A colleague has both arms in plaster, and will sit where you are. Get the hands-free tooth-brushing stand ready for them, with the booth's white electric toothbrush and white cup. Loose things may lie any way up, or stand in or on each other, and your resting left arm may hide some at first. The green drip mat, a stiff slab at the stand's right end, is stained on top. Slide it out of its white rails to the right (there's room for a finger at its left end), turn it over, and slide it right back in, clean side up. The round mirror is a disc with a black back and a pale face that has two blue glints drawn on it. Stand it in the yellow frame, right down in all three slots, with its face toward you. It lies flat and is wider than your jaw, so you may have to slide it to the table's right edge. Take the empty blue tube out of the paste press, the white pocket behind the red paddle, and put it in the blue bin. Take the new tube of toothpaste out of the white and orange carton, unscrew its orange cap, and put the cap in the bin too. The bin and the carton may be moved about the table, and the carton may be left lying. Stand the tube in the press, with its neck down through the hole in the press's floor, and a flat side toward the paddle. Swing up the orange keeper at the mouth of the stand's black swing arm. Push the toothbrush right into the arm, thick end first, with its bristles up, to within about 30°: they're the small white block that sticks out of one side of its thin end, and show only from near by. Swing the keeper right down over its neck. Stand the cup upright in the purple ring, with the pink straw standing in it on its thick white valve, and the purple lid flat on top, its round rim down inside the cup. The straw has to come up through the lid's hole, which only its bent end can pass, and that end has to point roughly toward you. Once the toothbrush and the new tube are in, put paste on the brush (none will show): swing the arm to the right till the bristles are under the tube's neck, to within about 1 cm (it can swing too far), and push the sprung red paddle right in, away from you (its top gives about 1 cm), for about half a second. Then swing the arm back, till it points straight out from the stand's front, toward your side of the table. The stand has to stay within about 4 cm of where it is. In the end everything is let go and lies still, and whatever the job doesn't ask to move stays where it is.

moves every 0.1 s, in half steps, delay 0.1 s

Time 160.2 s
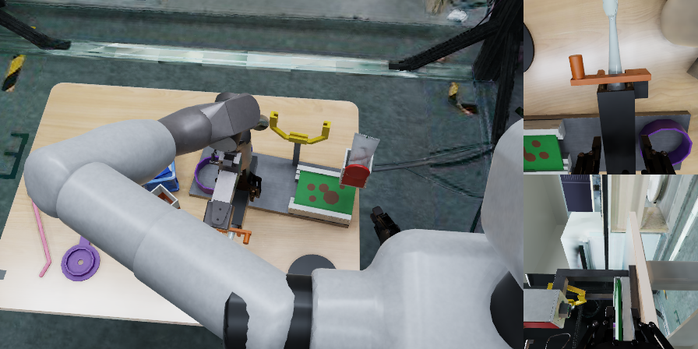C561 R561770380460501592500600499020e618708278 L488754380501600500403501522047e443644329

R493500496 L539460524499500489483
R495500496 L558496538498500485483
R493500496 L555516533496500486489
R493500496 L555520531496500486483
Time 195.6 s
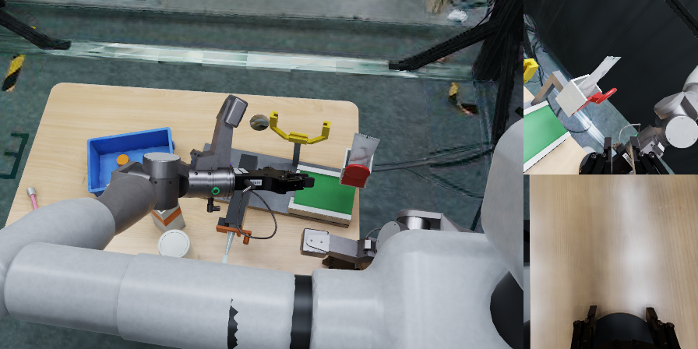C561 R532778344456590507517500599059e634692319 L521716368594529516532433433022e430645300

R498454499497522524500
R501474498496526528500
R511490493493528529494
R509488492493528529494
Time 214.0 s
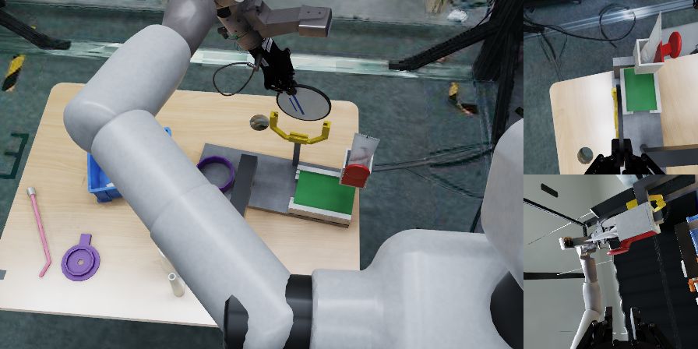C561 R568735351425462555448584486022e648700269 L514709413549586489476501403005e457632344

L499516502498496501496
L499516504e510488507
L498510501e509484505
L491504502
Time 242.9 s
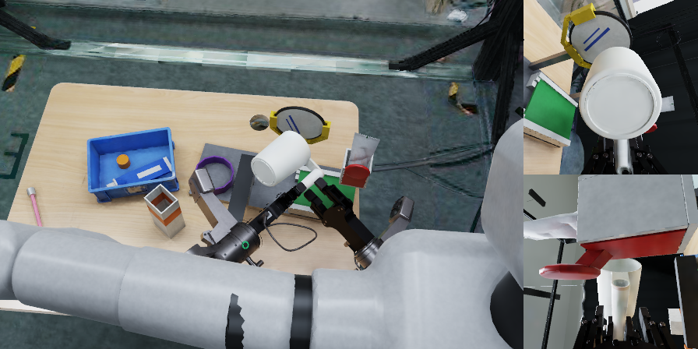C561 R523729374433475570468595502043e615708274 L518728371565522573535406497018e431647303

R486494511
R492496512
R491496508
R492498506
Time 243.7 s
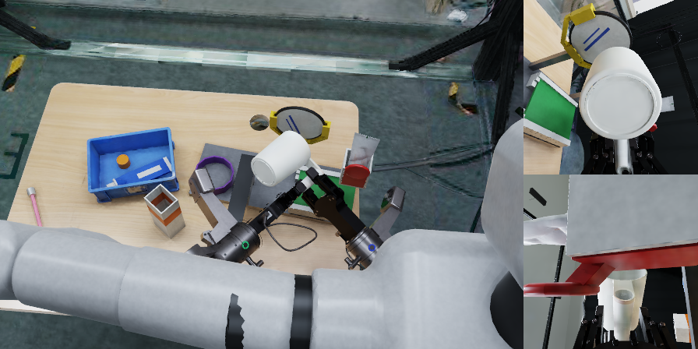C561 R519728378432474569467595503036e616708281 L518728371565522573535406497018e431647303

R500502500500500500470
R500500500500500500481
R501500498500500500481
R501500498500500500481
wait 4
L498500499500500500520
L498500499500500500520
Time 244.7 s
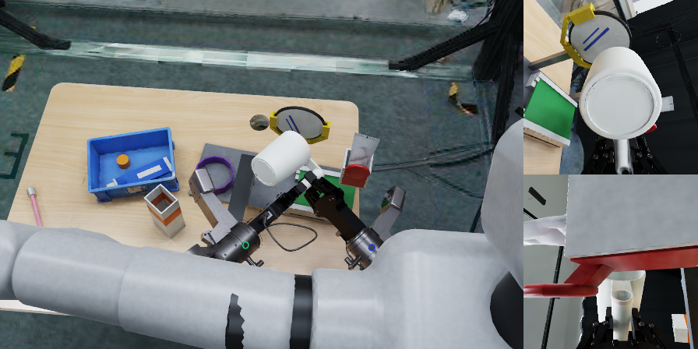C561 R519728378432475569468595503020e616708282 L518728371565522573535406497018e431647303

L500500500500500500516
hold
hold
hold
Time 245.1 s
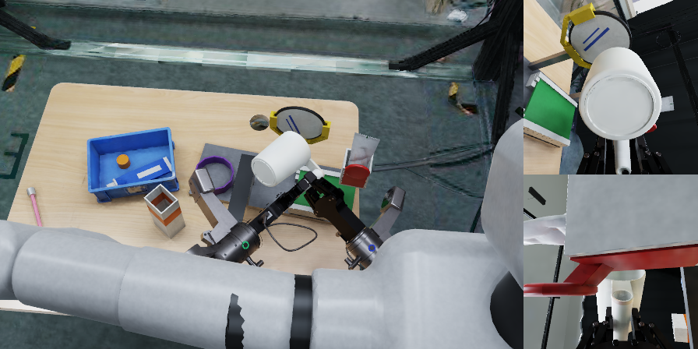C561 R519728378432475569468595503020e616708282 L518728371565522573535406497036e431646303

hold
L480494477
L459486456
L451490446
L454488453
Re511500514 L454482464498496499500
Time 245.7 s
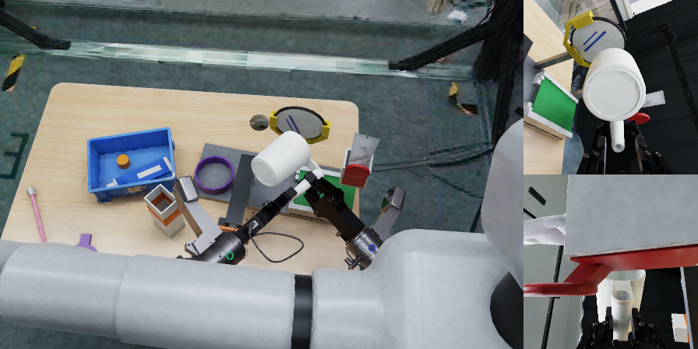C561 R519728378432475569468595503020e616708282 L511724364566521573535406495036e429641296

R500500500530512469490e515498519 L468482488500494500500
R499498502563522435490 L486486504500494500500
R498496501572524427490 L494482515502494499500
R499500502569524429490 L492478521502494499500
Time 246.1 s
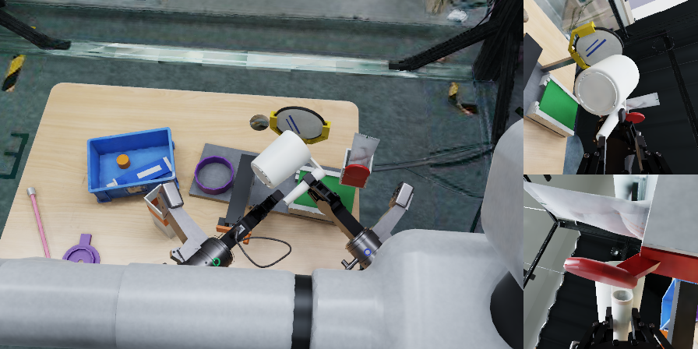C561 R520728378433475570499594533020e618708285 L505721362563520575535406496036e428637290

R499500502569524429490 L491476524504494501500
R499502502572524427490 L493476525504494501500
R499500502566522434490 L494478521504494499496
R499500502554520445490 L495480517502494499500
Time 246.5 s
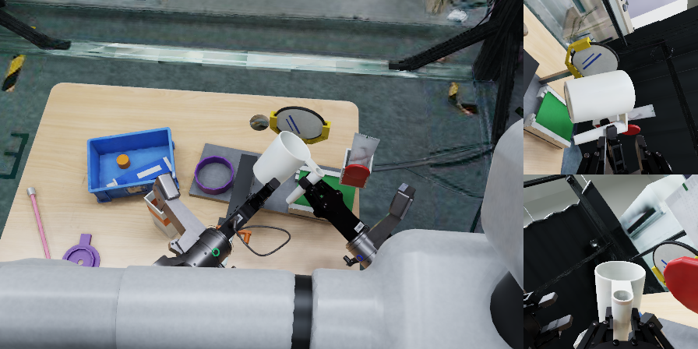C561 R519728377432475569545560566020e620707290 L504718366560520578535406496036e428636288

R501500502544516457490 L494484515
R501500502524508476490 L497490510
R503500505521508479490 L497490510502498501500
R501498502530512469490 L497490510502496501500
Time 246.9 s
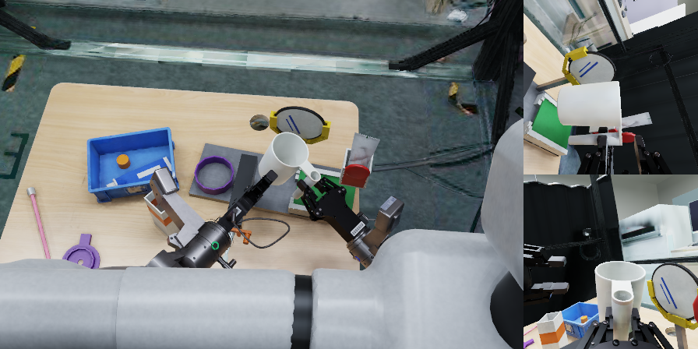C561 R519728377432475569567517572020e621706293 L503715369558519579535406496033e428635287

R503500505536514465490 L497488512
R505498506535514467490 L497488512502498501500
R504500507521510479490 L497490510
R502498507536514463490 L499494504
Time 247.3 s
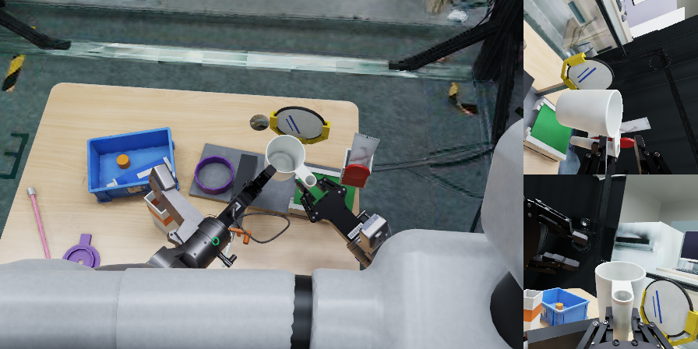C561 R519728377432475569573484567020e621706293 L502713371556518581536407496033e428634286

R503498505562524437490
R503494503573526430490
R501496502571526429490
R501494504571526429490
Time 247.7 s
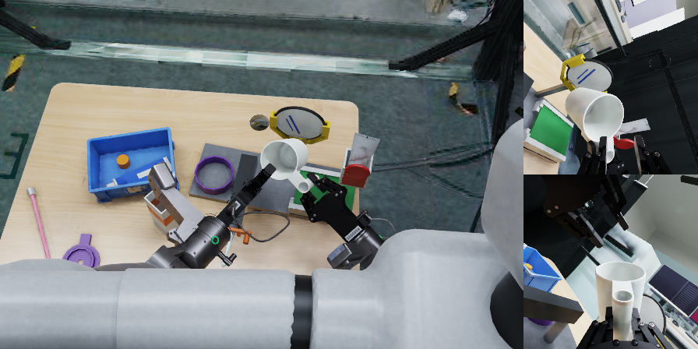C561 R519729377432476569565437541020e622706295 L502713371556518581536407496033e428634286

R501492502571524429490
R501492502541514460490
R499494502511502491490
hold
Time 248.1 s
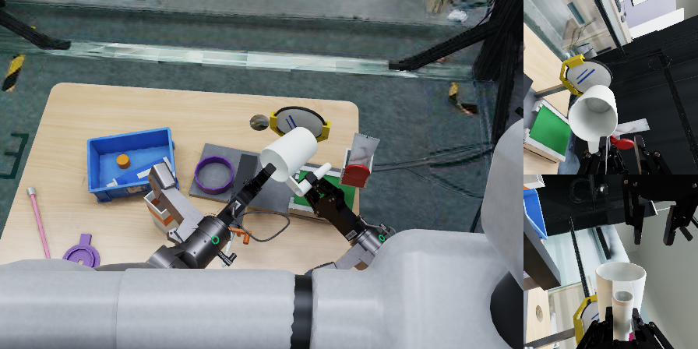C561 R519729378432476570532405498020e624705298 L502713371556518581536407496033e428634286

hold
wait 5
L515506521502498501500
L527510537
L530508534
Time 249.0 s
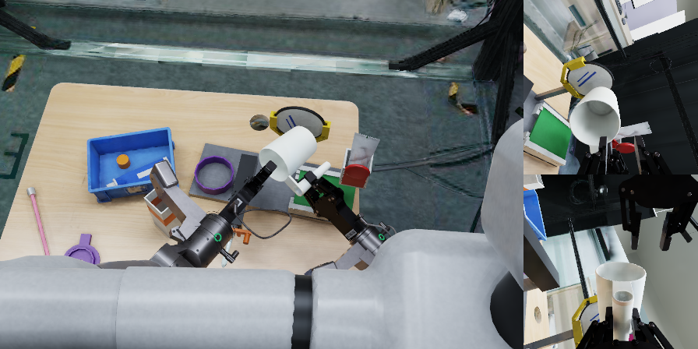C561 R519728378432475569532405497020e624704299 L503713374555518581536407496033e428636288

L522506530504502501500
L519506527
L517506522
L513504519501500502500
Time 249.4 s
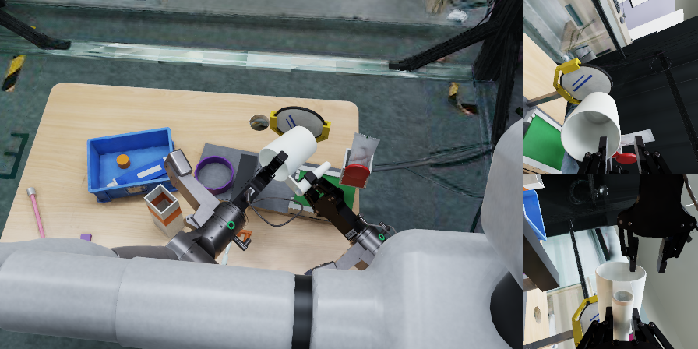C561 R519728378432475569532405497020e624704299 L508715379556517581536407494033e429640295

L510504515
L511502514
L507502511
L507502511
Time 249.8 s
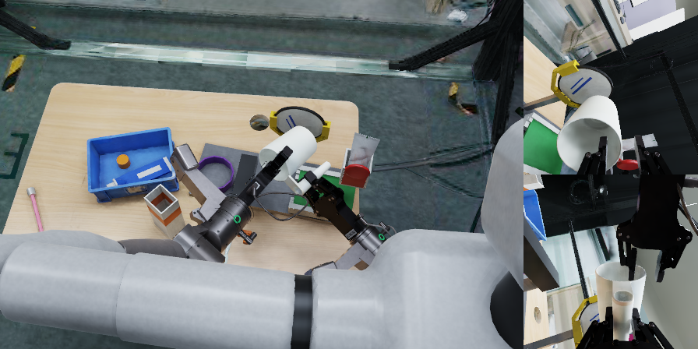C561 R519728378432475569532405497020e624704299 L510715382556517581537407494033e429642298

L507502512
L505502510
L503500505502500501468
L501502502502500501468
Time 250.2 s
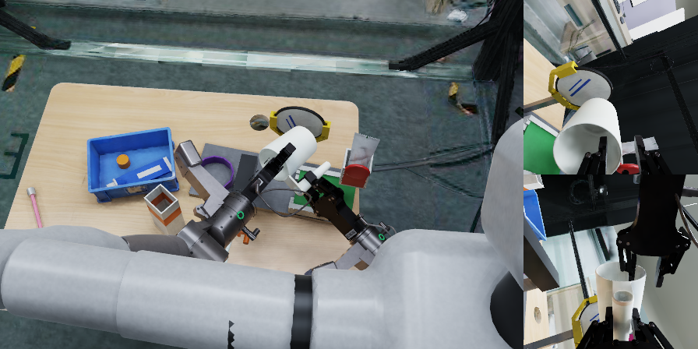C561 R519728378432475569532405497020e624704299 L511716384556517581537407494033e430643300

L502502501500500500481
hold
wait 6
R500502500500500500523
R500500500500500500523
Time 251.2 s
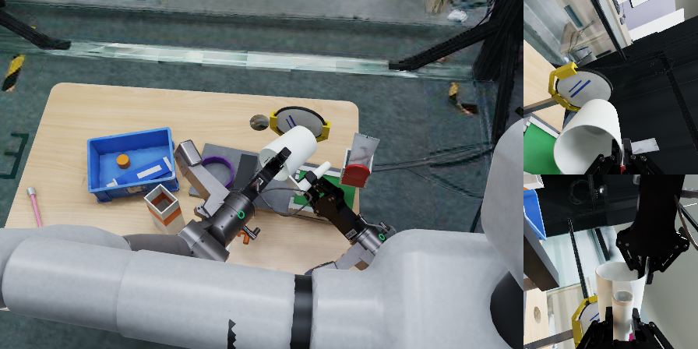C561 R519728378432475569532405497021e624704299 L511716384555517582537407494005e430643300

R500500500500500500518
hold
hold
hold
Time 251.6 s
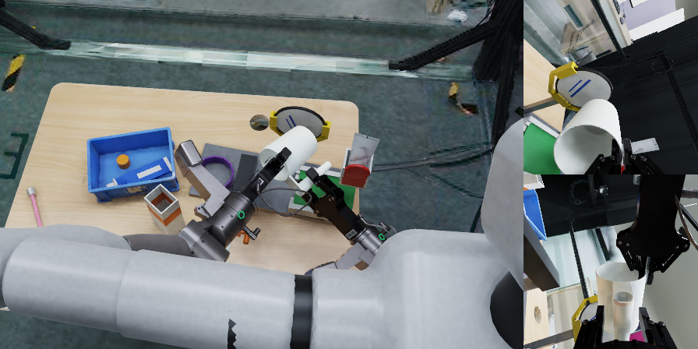C561 R519728378432475569532405497041e625704298 L511716384555517582537407494005e430643300

hold
R520508481
R539514461
R548522450 L491500502505510512497
R546522449 L482502503507520525497
R528514469 L469502512508522529497
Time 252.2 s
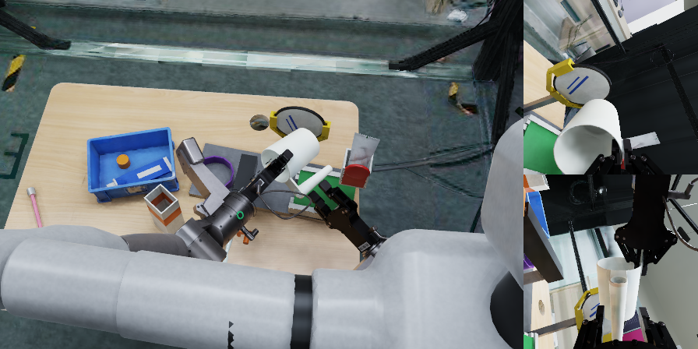C561 R526730371432475569532405497041e631704295 L511717383560519578542410490005e430642299

R510508488 L471496514510522530497
L470494516510522530497
L473494515510522528497
L472494517510522528497
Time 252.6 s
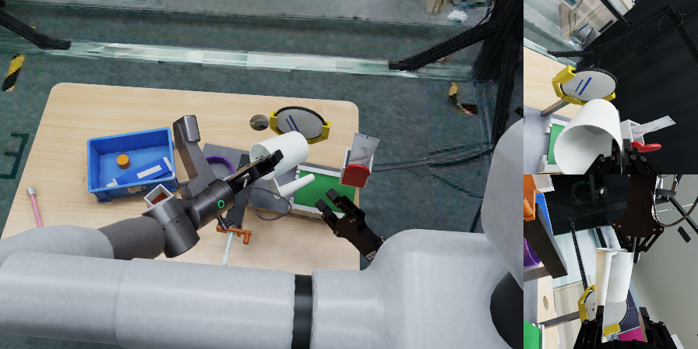C561 R529732368432475569531405497041e633704293 L507717384568529568557421476005e429639294

L473496515508522529497
L470496516510522530497
L472494517510522528497
L473494515510522528497
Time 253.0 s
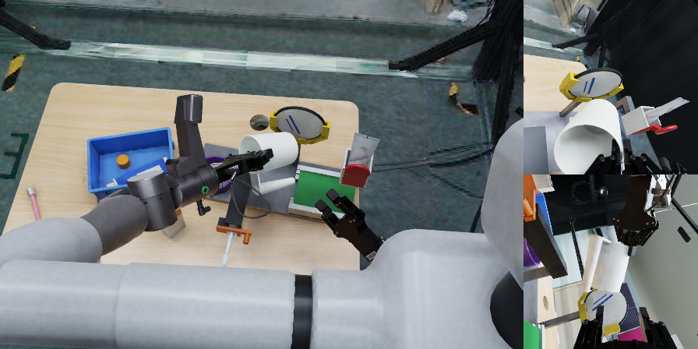C561 R529732368432475569532405497041e633704293 L503718385572539558566435463005e428637291

L475494515510522528497
L475494515510522528497
L475494515510522528497
L475494513509522528497
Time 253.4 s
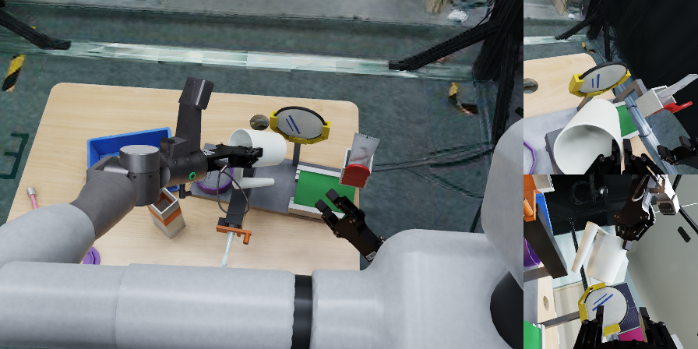C561 R529732368432475569532405497041e633704293 L498719386571553547570454445004e428637291

L477494514509524528497
L479494515511524526497
L479494515511524526497
L477496514509524528497
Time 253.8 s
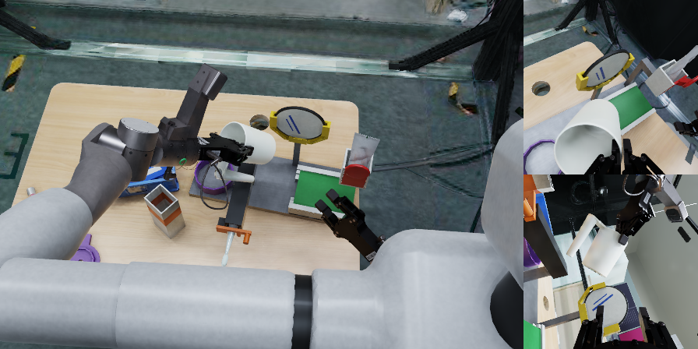C561 R529732368432475569532405497041e633704293 L494719387567563538567470432004e428637292

L476496516509524528497
L479496515509524526497
L480498513507526525497
L478500512507526525497
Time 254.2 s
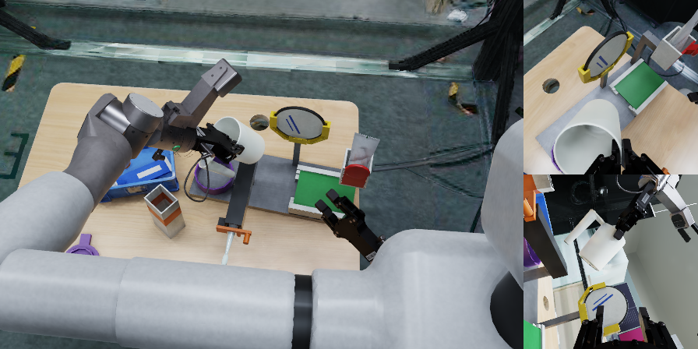C561 R529732368432475569532405497041e633704293 L489720388560575530557486419004e429638295

L476502516507526525497
L477504514507528525497
L479504515507528525497
L479506515506528523497
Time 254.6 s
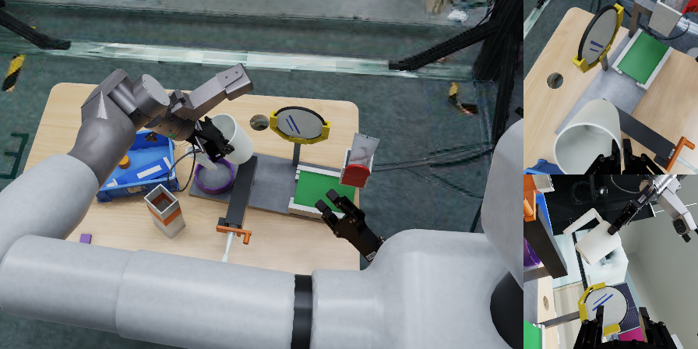C561 R529732368432475569532405497041e633704293 L483723389548585521538501408004e430638301

L480508513504528522497
L478512512502530521497
L478514512503532520497e510516530
L476522512501532519497e512518531
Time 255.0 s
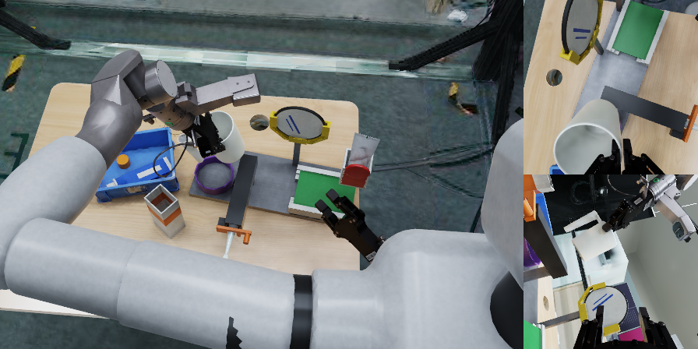C561 R529732368432475569532405497041e633704293 L479725391537592513515508402004e431639307

L478526510497530518497
L478526510497532518497
L478526510497532518497
L475534507495532517497
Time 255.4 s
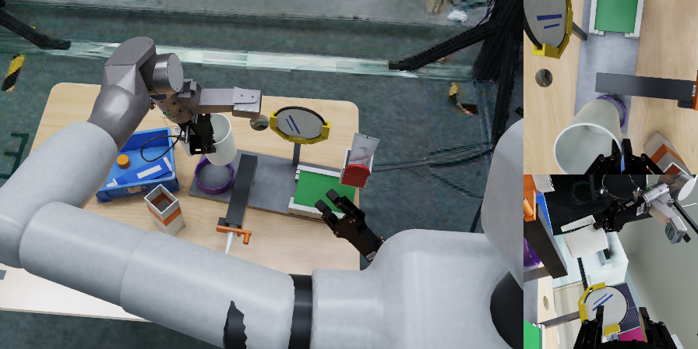C561 R529732368432475569532405497041e633704293 L474730393526596505490507401004e434642314

L475536507495532517497
L482524503497518512497
L491522502498508506497
L492526500499506504497
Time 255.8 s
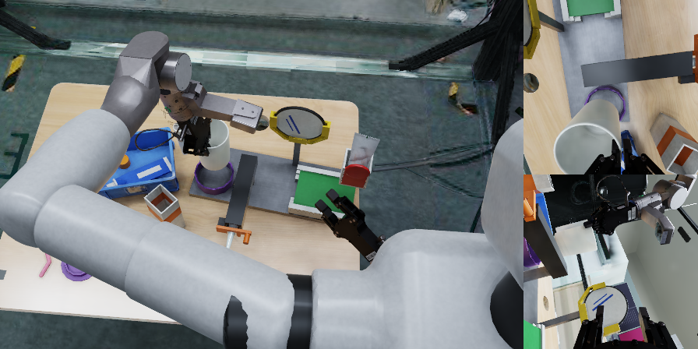C561 R529732368432475569532405497041e633704293 L471735395517599499472504404004e437643320

L492528498497506503497
L493526496497504503497
L494522498499504502497
L495520496e505492512
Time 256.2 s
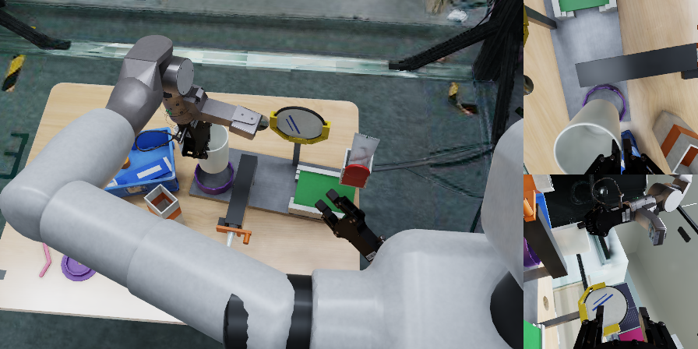C561 R529732368432475569532405497041e633704293 L470739395515599498469503405004e438644322

L493518496497502503497e507490512
L492516500498504506497
L496514501
L496510499
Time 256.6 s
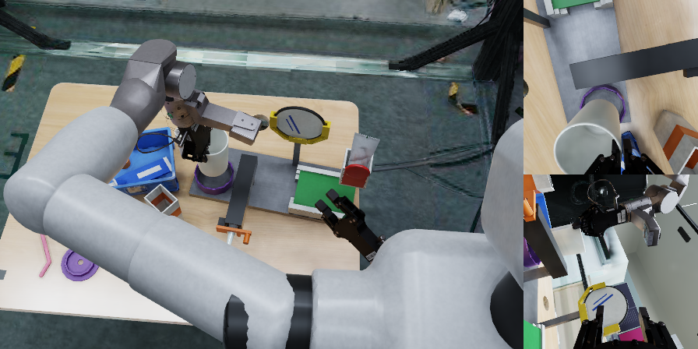C561 R529732368432475569532405497041e633704293 L469742395514599497466502406004e439643324

L495506496
L495504496
L497504497
L497504497
L497504497
L497504497
L495504496
L497502497
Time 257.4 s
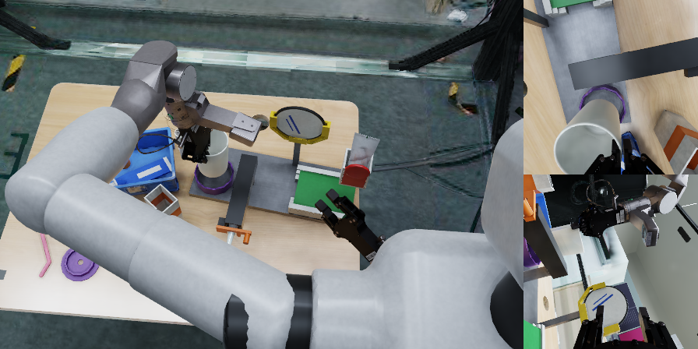C561 R529732368432475569532405497041e633704293 L469743395513599497466502406004e439644324

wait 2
L496522499502504499497
L495540496507506496497
L492534491
L494528492
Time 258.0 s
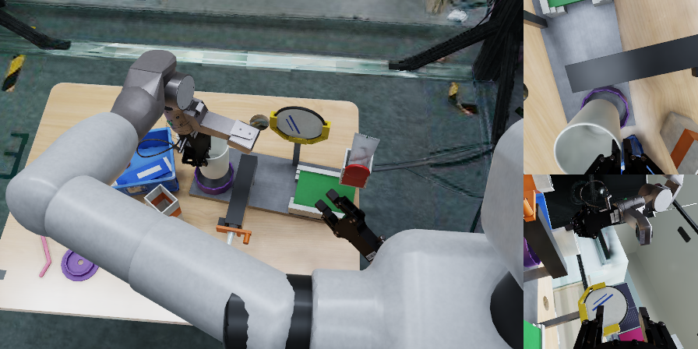C561 R529732368432475569532405497041e633704293 L469748395515599500463505407004e440645324

L498528499
L499528498
L499524498
L499520498
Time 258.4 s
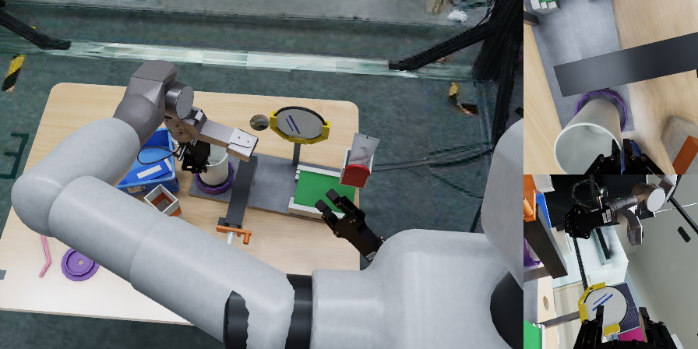C561 R529732368432475569532405497041e633704293 L468752395515599500463506407004e440646325

L499516498
L499514498
L500514500
L501516498
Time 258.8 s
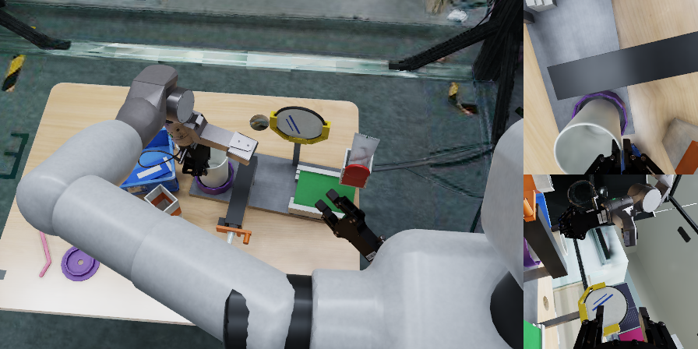C561 R529732368432475569532405497041e633704293 L468755395515599500463505407004e441648326

L499512498
L499506498
L499504498
L499504498
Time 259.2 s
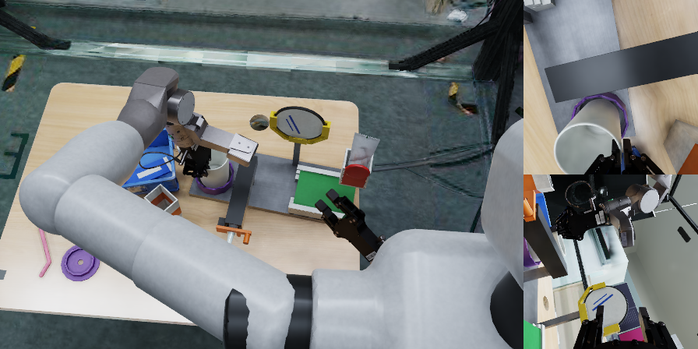C561 R529732368432475569532405497041e633704293 L468757395515599500463506407004e441648326

L499504498
L499504498
L499504498
L499504498
L499504498
L499504498
L499504498
L499504498
L499504498
L499504498
L499504498500500500519
L499504498500500500519
L499502498499500502515
L498500499
hold
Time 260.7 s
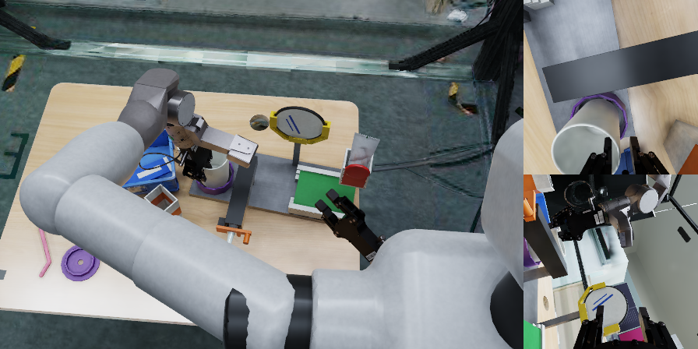C561 R529732368432475569532405497041e633704293 L468757395515599500463505407022e441648326

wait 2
L492454500
L484410499
L464418496507506504500
L453444488512514508500
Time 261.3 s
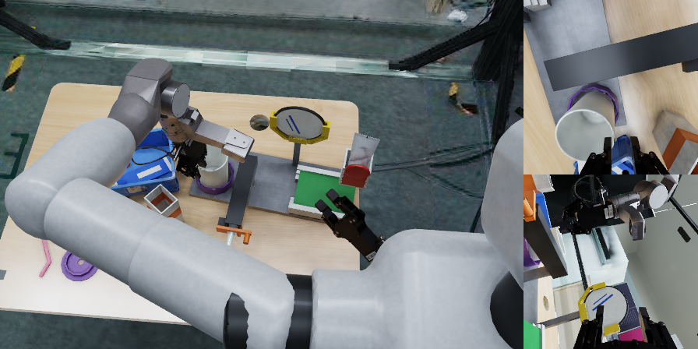C561 R529732368432475569532405497041e633704293 L465748393513599499462504408022e438645322

L452462478509514511500
L449472474509514511500
L445480469511516514500
L441484466511516514500
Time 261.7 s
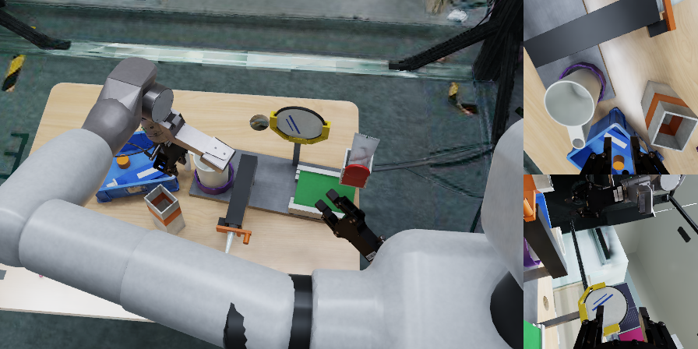C561 R529732368432475569532405497041e633704293 L454741388504600505451507413022e433640312

L446488465509516511500
L441490466511516514500
L441492466511516514500
L444498465509516511500
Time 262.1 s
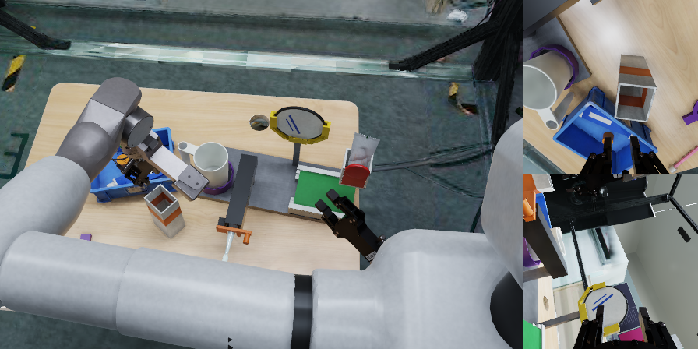C561 R529732368432475569532405497041e633704293 L442739382495599513440507420022e430638300

L440504463509516511500
L437510460509514513500
L437516458507514511500
L441522460507514511500
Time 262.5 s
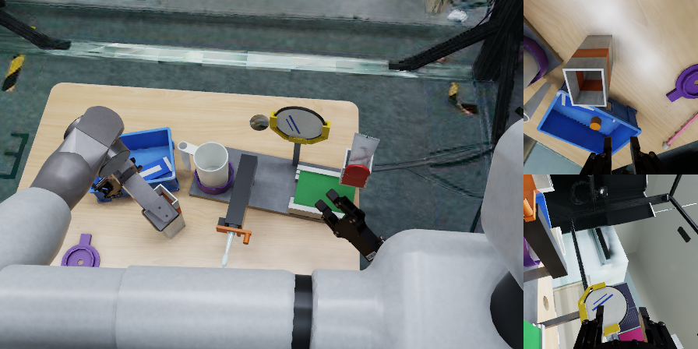C561 R529732368432475569532405497041e633704293 L429739376488597522430507429022e428637289

L437524458507512511500
L462516472503506505500
L462518472503506505500
L451524475508512509500
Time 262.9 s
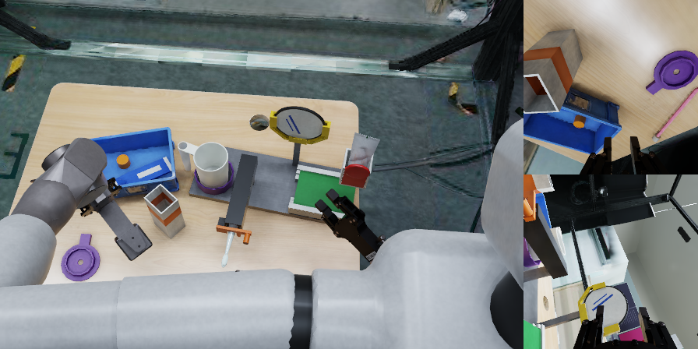C561 R529732368432475569532405497041e633704293 L419743370484595528423506436022e428635283

L435534460505512510500e501482490
L460522472503506505500e501486498
L459520475502506507500
L451524481508510509500
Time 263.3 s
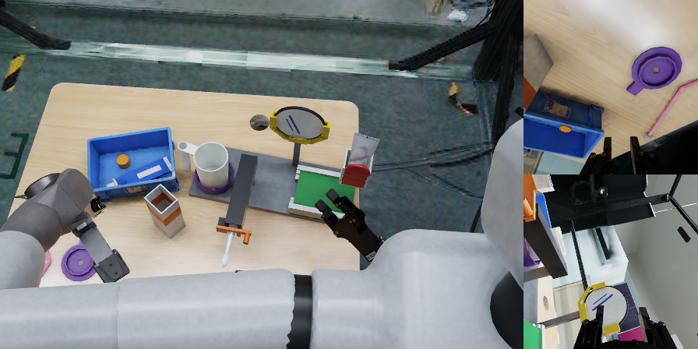C561 R529732368432475569532405497041e633704293 L410748365482592534418505442022e428633281

L437536465506510508500
L460526472503506505500
L462526474503506505500
L455534476507510506500
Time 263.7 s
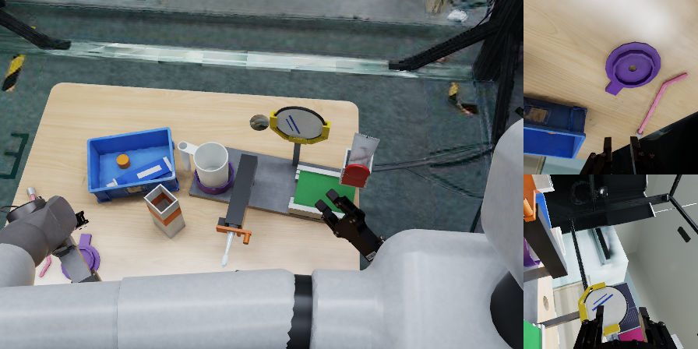C561 R529732368432475569532405497041e633704293 L401753361480590540414504448022e428633282

L444538465503510509500
L462528472500506506500
L471522479501504504500
L474520484503506503500
